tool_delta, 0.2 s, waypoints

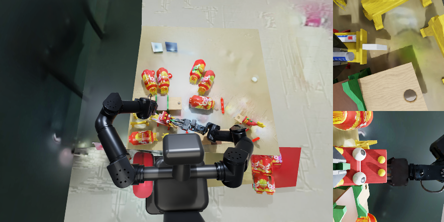R 49 1190 321, -94 8 32, 33 0 95, 10. L -113 1203 396, 7 100 -2, 32 -1 95, 13. Camera 1326, -1 95 32, 100 1 0

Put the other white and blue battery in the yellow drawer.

R500500500500500500490 L494500518500500500487
